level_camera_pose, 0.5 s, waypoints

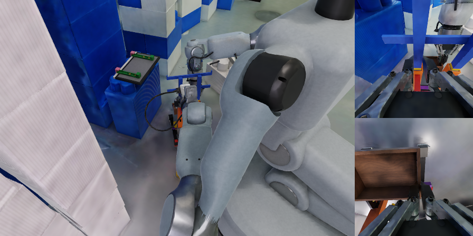R 102 854 848, 7 95 -31, 98 -1 18, 5. L 17 699 751, -18 50 85, 98 0 21, 16. Camera 1000, 0 75 67, 100 0 0
R525713462507595469598499518005 L504675438482550585598500521016

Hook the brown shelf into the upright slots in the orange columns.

R525714461507595469598499518000 L504675438482550585598500521000
